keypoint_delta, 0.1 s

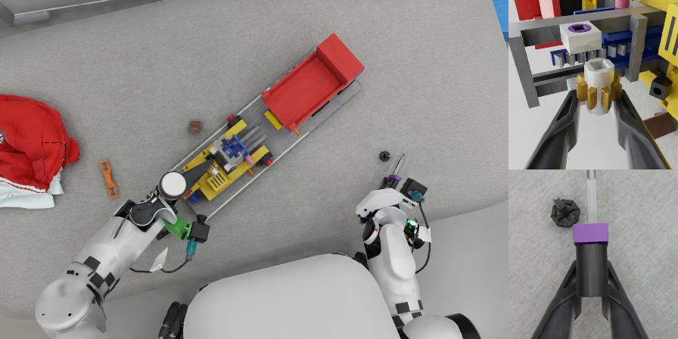R 261 1002 64, 25 67 70, 87 17 -47, 11. L -74 925 83, 70 39 60, -31 92 -24, 21. Camera 1023, 1 100 9, 100 -1 0

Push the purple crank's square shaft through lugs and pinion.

R500477491479496503462493519 L500500500507481505494520495
